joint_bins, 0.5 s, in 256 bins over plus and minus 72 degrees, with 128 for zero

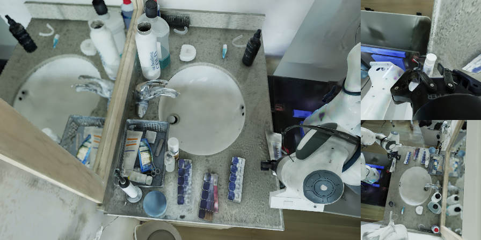R joints 21 -4 28 -156 -13 127 145, 218 189 24, -11 -42 -90, 99 2 -13, 58. Camera 518 457 788, 5 -46 -89, -99 -12 0

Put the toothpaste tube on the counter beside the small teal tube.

126 128 130 128 128 128 129 37
